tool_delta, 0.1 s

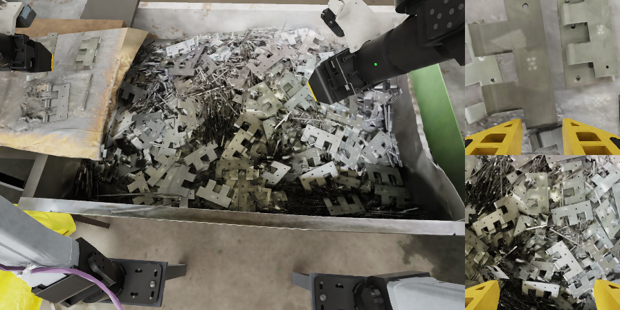R 167 355 292, -25 87 42, 86 0 51, 65. L -430 421 397, 10 90 42, 99 -6 -10, 26. Camera 661, -2 92 39, 100 3 0

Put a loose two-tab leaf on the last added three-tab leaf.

R500500500500500500501 L498462510510497483489
